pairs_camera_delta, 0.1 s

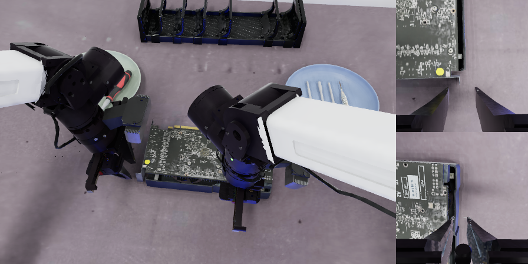R 66 91 626, 3 41 91, -13 90 -41, 15. L -124 63 656, 33 60 73, -13 80 -59, 30. Camera 621, 0 -59 -81

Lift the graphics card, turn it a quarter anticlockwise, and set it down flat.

R: position x=-3 y=+7 z=+17 rotation rx=+0.1 ry=-0.1 rz=+0.0 grip=-1 | L: position x=+3 y=+11 z=+18 rotation rx=+0.2 ry=+0.0 rz=-0.2 grip=+1
